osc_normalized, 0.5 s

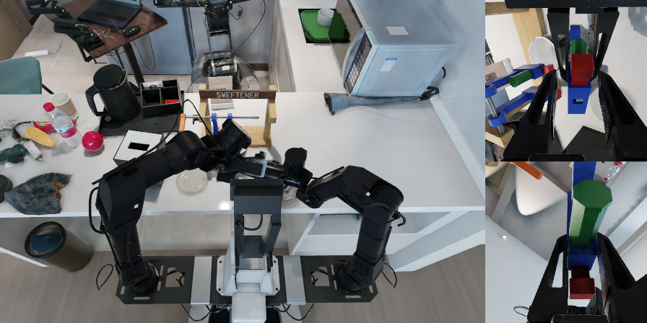R 272 33 211, 32 94 -10, -81 21 -55, 21. L 247 31 256, 46 -35 -82, -81 21 -54, 31. Camera -172 32 904, 55 -2 -84, -1 -100 1

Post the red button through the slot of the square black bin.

[0.000, 0.000, 0.002, 0.000, 0.000, 0.000, 1.00, 0.043, -0.031, -0.089, 0.006, 0.003, 0.004, 0.52]
